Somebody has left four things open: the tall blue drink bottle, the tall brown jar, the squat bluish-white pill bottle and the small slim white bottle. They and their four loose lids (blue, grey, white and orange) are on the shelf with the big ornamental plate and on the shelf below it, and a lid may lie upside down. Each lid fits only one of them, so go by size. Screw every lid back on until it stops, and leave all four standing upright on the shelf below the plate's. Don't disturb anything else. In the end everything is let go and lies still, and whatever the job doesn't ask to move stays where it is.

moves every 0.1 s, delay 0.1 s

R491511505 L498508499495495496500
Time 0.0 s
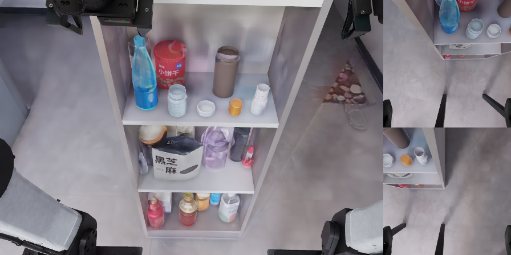C550 R576569360499588548600501499098 L469572364500589546600501498098

R483521510501498500500 L495516498490491492500
R469538516502497500495 L491529497481483486500
R460549519502498500495 L491538497476478480500
R454557520502499500489 L492543497472474475495
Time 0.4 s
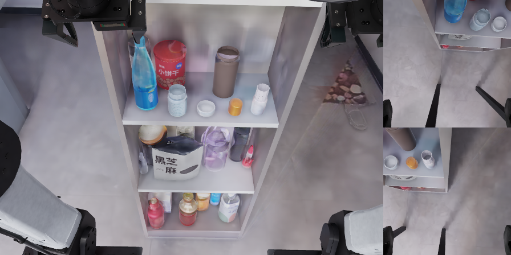C550 R566580366496586551600501506094 L465580363502595532599493514098

R454561522502501501491 L494543495471472471495
R455563522502502500486 L496542495471471469494
R456564522502502500490 L498540495472471467500
R456568522501502499487 L499538497472470466494
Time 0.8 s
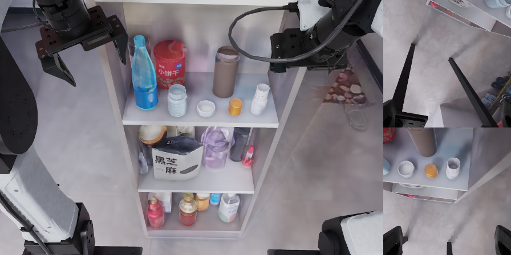C550 R547599375492582557599502511077 L459596360524597504584477550091

R457571522500502499491 L500536498473470466500
R458570522501502499495 L501534500474470465495
R458569522502501498500 L502532502474469465500
R461567521502501498500 L503530505475469464500
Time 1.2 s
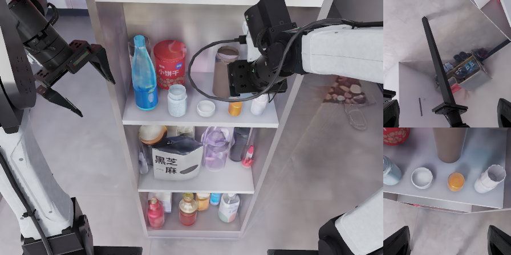C550 R530622385490579560599503513068 L456610358556582490553474581084

R464564520502500498500 L504528508475468464500
R474556518 L506526511475468464500
R480549517500501497500 L507525514476468464500
R488533517 L510522517478469466500
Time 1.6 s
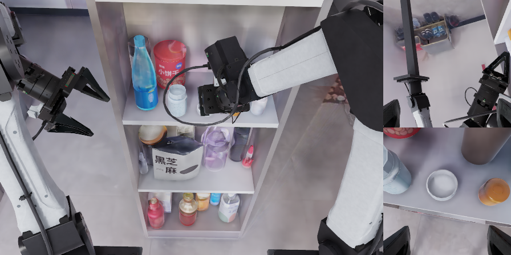C550 R519643390490579561599501515068 L457622358584553492516489598084

R491519520 L510519519480470469500
R494504517504500500500 L513514520484474474500
R495498513504500500500 L514512520487477478500
R497496509 L516507518492483485500
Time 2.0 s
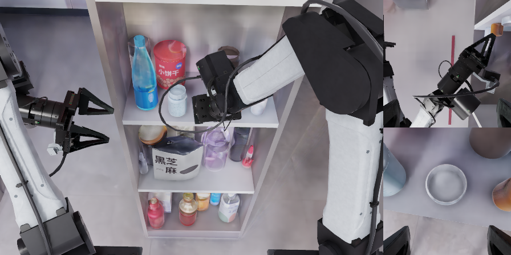C550 R517648393490579561599501515068 L461629361596527507491509599084

R497496508 L517503515496488491500
R497496508 L513499512498493494500
R497496508 L509496508497495496500
R498497506 L503496507498496497500
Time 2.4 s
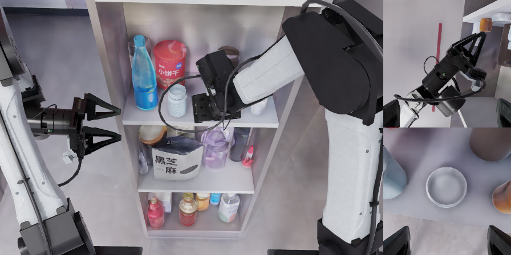C550 R517648394491578562599501514068 L465631364597521514483512598084

R499499503 L502497505498497498500
L502497504499498498500
L502497504
L502498503
